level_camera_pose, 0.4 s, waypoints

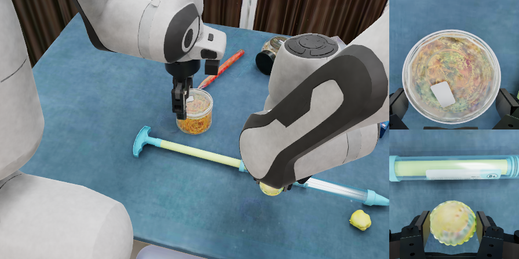R 152 657 415, 0 100 0, 94 0 -33, 44. L -24 658 625, 2 100 -1, -15 -1 -99, 85. Camera 722, 0 77 64, 100 0 0
R538664354500600500594500467044 L494664406502600499485499401085

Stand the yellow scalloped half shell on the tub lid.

R538664354500600499595500467004 L488661407502600499485500401085
